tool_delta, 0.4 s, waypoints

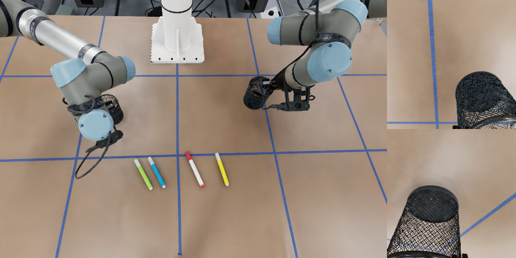R -327 690 383, -38 74 56, -83 -1 -55, 9. L 313 614 448, -2 91 42, -100 0 -4, 10. Camera 812, 5 91 41, 100 -5 0

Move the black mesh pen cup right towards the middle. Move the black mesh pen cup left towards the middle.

R512496482502500502491 L500500500500500500490
